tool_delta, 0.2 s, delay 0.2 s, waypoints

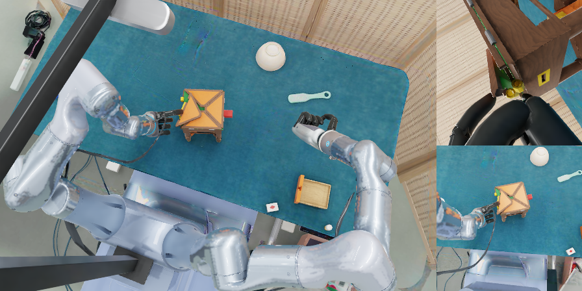R 295 874 361, 68 38 63, -50 86 2, 0, tips -15 94 103, -39 100 139, -39 76 93, -50 75 74, -64 75 60. L -123 1052 443, 77 17 62, -42 87 27, 28, tips 11 94 121, 34 114 148, 30 72 85, 43 78 70, 57 75 56. Camera 1224, 0 95 30, 100 0 0

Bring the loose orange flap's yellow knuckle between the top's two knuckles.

R500500500500500500500t500500500i500499500 L506501509500500500501r500500500
